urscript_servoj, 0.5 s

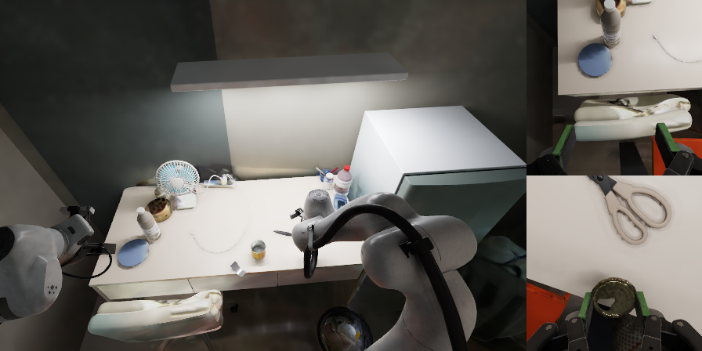R joints 7 12 6 -138 -3 149 -7, 482 -266 813, -1 -1 -100, 43 -90 1, 52. L joints 4 -63 6 -161 2 127 11, 350 436 1124, 47 0 -88, -2 -100 -1, 91. Camera -113 -42 1866, 70 -4 -71, -7 -100 -2
servoj([0.1270, 0.2149, 0.1129, -2.4030, -0.0581, 2.6030, -0.1266]) # right
rq_move(108) # right
servoj([0.0689, -1.0949, 0.1077, -2.8183, 0.0317, 2.2181, 0.1941]) # left
rq_move(0) # left

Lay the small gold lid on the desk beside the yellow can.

servoj([0.2020, 0.2913, 0.1770, -2.3229, -0.0919, 2.6062, -0.1443]) # right
rq_move(157) # right
